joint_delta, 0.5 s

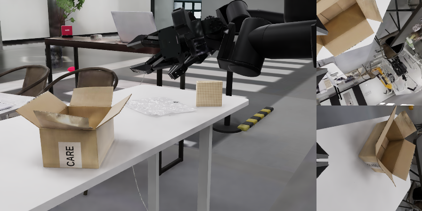R joints -9 -26 35 -110 1 39 41, 391 -2 179, 27 72 -64, 94 -34 1, 5. L joints 38 2 -16 -124 50 -35 30, 319 274 262, 83 47 -29, 46 -30 84, 52. Camera -291 961 373, 59 -77 -25, -79 -61 0

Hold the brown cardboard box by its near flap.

R452511540526508513532495 L466509452517656377527496
